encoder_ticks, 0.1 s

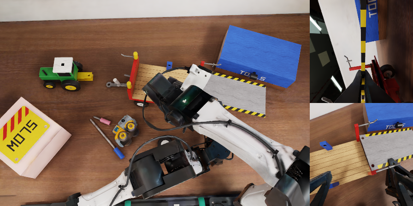R joints 44 93 77 -59 42 68, 323 -97 199, 59 -34 -73, -49 -87 0, 98. L joints -70 142 71 72 -58 103, 317 -198 99, 98 -20 1, 4 19 -98, 4. Camera 23 28 898, 36 -2 -93, -4 -100 0
2551,3107,2920,1382,2524,2819,98,1246,3660,2859,2871,1391,3223,4

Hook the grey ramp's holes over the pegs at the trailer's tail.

2551,3107,2920,1382,2524,2819,99,1244,3689,2872,2869,1383,3215,0
